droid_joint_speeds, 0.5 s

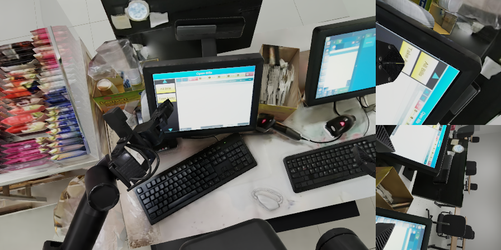R joints 42 -11 -74 -139 -41 34 62, 269 -447 395, 90 35 -28, 37 -93 3, 103. L joints -12 33 -24 -122 92 29 39, 497 28 262, 71 -54 -45, -16 -75 65, 0. Camera 177 39 1145, 26 -6 -96, -22 -97 0

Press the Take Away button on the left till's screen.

[0.00, 0.00, 0.00, 0.00, 0.00, 0.00, 0.00, 0.00, -0.02, -0.01, -0.01, 0.05, -0.02, 0.00, -0.03, 1.00]
